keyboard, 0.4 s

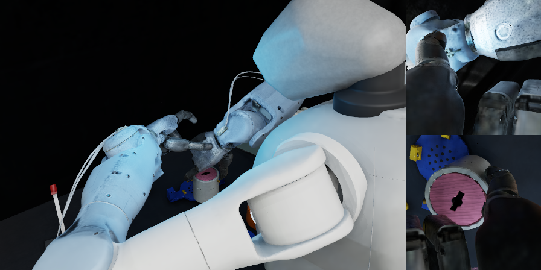R 11 679 837, 1 86 51, 100 0 -3, 73, tips -63 -51 200, -63 -138 201, -27 -76 98, -7 -80 92, 11 -87 83. L -14 513 765, 74 59 33, -36 -7 93, 93, tips -63 45 198, -65 154 197, -22 76 100, -3 78 94, 16 85 83. Camera 797, 0 55 84, 100 0 0

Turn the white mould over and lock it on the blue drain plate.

R> a27 r4 w56 i1 q2 x16 L> z2
